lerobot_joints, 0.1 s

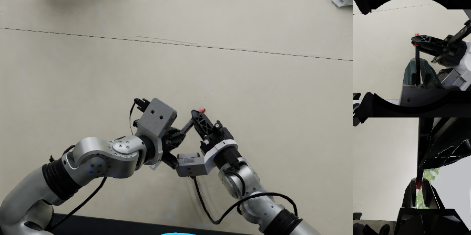R joints -40 -35 57 -1 -44 15 7, 357 11 69, 74 61 -28, 18 21 96, 10. L joints -48 49 -34 -16 -99 48 33, 313 37 78, 53 -52 -67, -48 -83 27, 9. Camera 69 6 939, 31 5 -95, 15 -99 0
{"right_j1.pos": -40.2, "right_j2.pos": -35.4, "right_j3.pos": 56.9, "right_j4.pos": -0.7, "right_j5.pos": -44.1, "right_j6.pos": 15.4, "right_j7.pos": 7.3, "right_grip.pos": 12, "left_j1.pos": -48.3, "left_j2.pos": 48.8, "left_j3.pos": -33.9, "left_j4.pos": -15.8, "left_j5.pos": -99.0, "left_j6.pos": 48.1, "left_j7.pos": 33.4, "left_grip.pos": 11}

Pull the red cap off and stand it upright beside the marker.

{"right_j1.pos": -40.6, "right_j2.pos": -35.5, "right_j3.pos": 56.8, "right_j4.pos": -0.2, "right_j5.pos": -43.7, "right_j6.pos": 14.9, "right_j7.pos": 7.2, "right_grip.pos": 0, "left_j1.pos": -48.0, "left_j2.pos": 48.9, "left_j3.pos": -33.6, "left_j4.pos": -16.1, "left_j5.pos": -98.7, "left_j6.pos": 48.2, "left_j7.pos": 33.7, "left_grip.pos": 0}
